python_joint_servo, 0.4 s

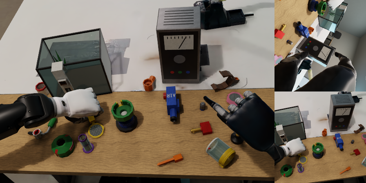R joints -20 -61 42 -7 -56 -4 -52, 395 -209 187, 59 73 -36, -6 48 88, 58, tips -18 66 182, -20 143 190, -26 87 129, -44 91 126, -64 96 121. L joints -43 42 -56 -3 57 -6 -26, 453 148 9, 15 10 -98, 52 -85 -1, 17, tips 10 99 157, 9 148 161, 19 114 109, 37 109 105, 54 114 103. Camera 12 -189 710, 60 23 -76, 19 -97 -14
right.servo_j([-0.355, -1.063, 0.740, -0.121, -0.979, -0.076, -0.899])
right.gripper.move(0.058)
right.move_thumb(-0.018, 0.066, 0.182)
right.move_index(-0.020, 0.143, 0.190)
right.move_middle(-0.026, 0.087, 0.129)
right.move_ring(-0.044, 0.091, 0.126)
right.move_little(-0.064, 0.096, 0.121)
left.servo_j([-0.756, 0.735, -0.974, -0.056, 0.994, -0.106, -0.459])
left.gripper.move(0.017)
left.move_thumb(0.010, 0.099, 0.157)
left.move_index(0.009, 0.148, 0.161)
left.move_middle(0.019, 0.114, 0.109)
left.move_ring(0.037, 0.109, 0.105)
left.move_little(0.054, 0.114, 0.103)

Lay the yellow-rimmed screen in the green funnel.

right.gripper.move(0.062)
right.move_index(-0.020, 0.142, 0.190)
left.servo_j([-0.867, 0.754, -0.934, -0.190, 0.916, -0.064, -0.653])
left.gripper.move(0.000)
left.move_ring(0.036, 0.109, 0.105)
